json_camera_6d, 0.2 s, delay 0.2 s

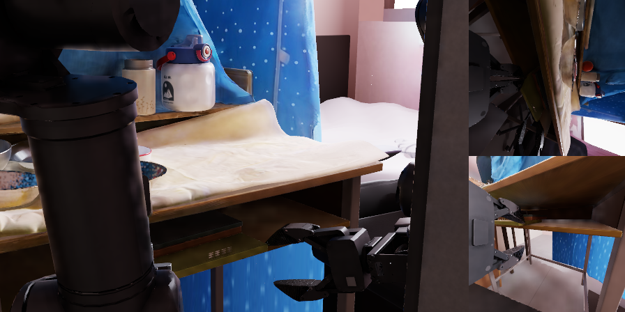R 62 174 945, -82 15 56, 24 97 10, 62. L -123 169 812, -8 9 99, 99 -6 9, 0. Camera 363, 0 -97 -23
{"right": {"position": [0.062, 0.174, 0.945], "rotation": [0.527, -0.213, 0.823, 0.239, 0.966, 0.097], "gripper": 0.062}, "left": {"position": [-0.123, 0.169, 0.812], "rotation": [-0.072, -0.993, 0.089, 0.994, -0.064, 0.089], "gripper": 0.000}}

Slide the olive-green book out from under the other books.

{"right": {"position": [0.091, 0.176, 0.929], "rotation": [0.513, -0.197, 0.835, 0.228, 0.970, 0.089], "gripper": 0.062}, "left": {"position": [-0.076, 0.168, 0.808], "rotation": [-0.079, -0.993, 0.086, 0.996, -0.075, 0.054], "gripper": 0.000}}
